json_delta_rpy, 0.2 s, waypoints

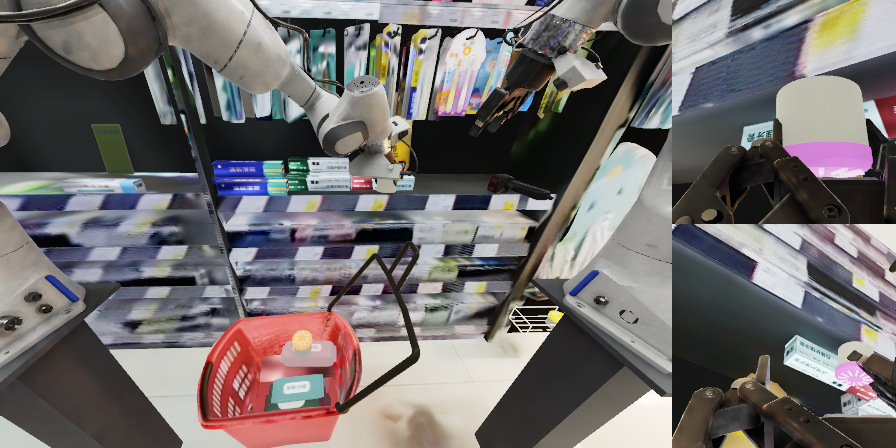R 278 -381 213, 40 19 -90, -54 84 -7, 87. L 408 -188 46, 53 -36 -77, 50 86 -6, 60. Camera -306 2 268, 88 -3 -48, -2 -100 1

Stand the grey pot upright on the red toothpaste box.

{"right": {"grip": 1.00}, "left": {"position": {"x": -1.2, "y": 2.5, "z": -0.6}, "rotation": {"roll": 0.2, "pitch": 0.1, "yaw": 0.0}, "grip": 0.22}}
